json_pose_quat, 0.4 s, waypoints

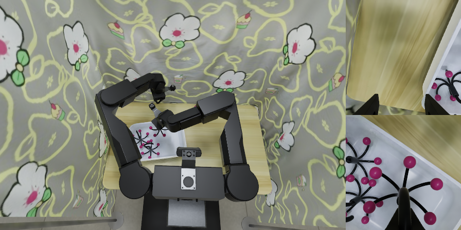R 348 150 220, 28 27 -92, 69 -73 0, 6. L 512 179 201, -8 14 -99, -94 -35 3, 44. Camera -122 45 1209, 46 3 -89, 4 -100 -1
{"right": {"position": [0.348, 0.150, 0.220], "rotation": [0.074, -0.910, -0.363, -0.184], "gripper": 0.006}, "left": {"position": [0.512, 0.179, 0.201], "rotation": [0.033, -0.817, 0.571, 0.073], "gripper": 0.044}}

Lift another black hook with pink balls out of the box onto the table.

{"right": {"position": [0.356, 0.002, 0.221], "rotation": [0.059, -0.938, -0.285, -0.190], "gripper": 0.000}, "left": {"gripper": 0.045}}
